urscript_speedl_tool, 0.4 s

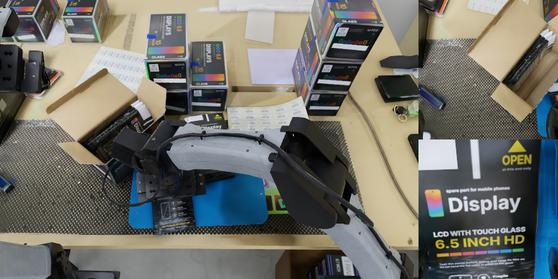R -77 707 345, -1 98 17, 99 -2 14, 97. L -328 418 407, -1 88 48, 100 1 1, 98. Camera 731, 1 82 57, 100 -1 0

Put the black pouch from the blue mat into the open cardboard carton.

speedl(in_tool([-0.009, 0.009, 0.030, -0.07, -0.03, -0.01]), a=5) # right
rq_move(0) # right
speedl(in_tool([0.000, 0.000, 0.000, 0.00, 0.00, 0.00]), a=5) # left
rq_move(0) # left
